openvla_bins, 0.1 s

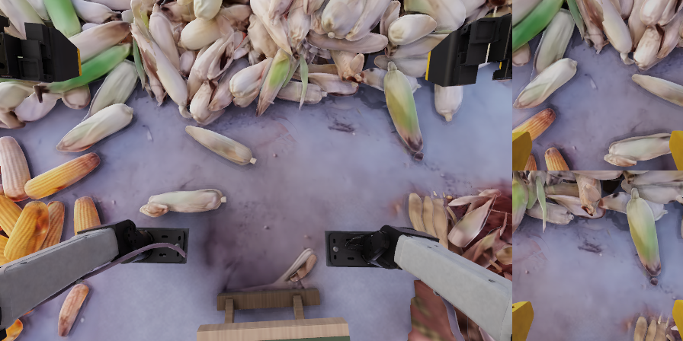R 300 -147 310, -1 -25 97, 100 -6 0, 94. L -311 -156 320, 2 -21 98, 100 8 0, 90. Camera 660, -1 -23 -97

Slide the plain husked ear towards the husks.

119 131 134 127 126 119 255 131 130 133 127 129 139 230
